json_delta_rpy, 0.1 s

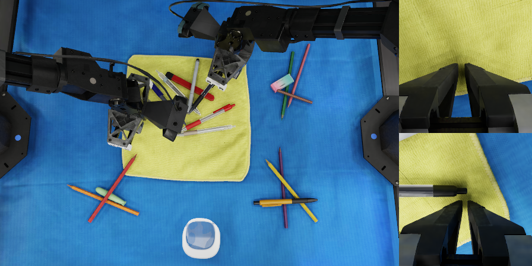R 163 -75 16, -1 0 -100, 86 -51 -1, 3. L 39 136 17, -1 -1 -100, -96 27 1, 5. Camera -162 4 791, 22 -1 -98, 1 -100 2

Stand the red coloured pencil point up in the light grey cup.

{"right": {"position": {"x": 2.4, "y": 2.0, "z": -0.1}}, "left": {"position": {"x": 0.9, "y": 1.4, "z": -0.3}, "grip": 0.06}}
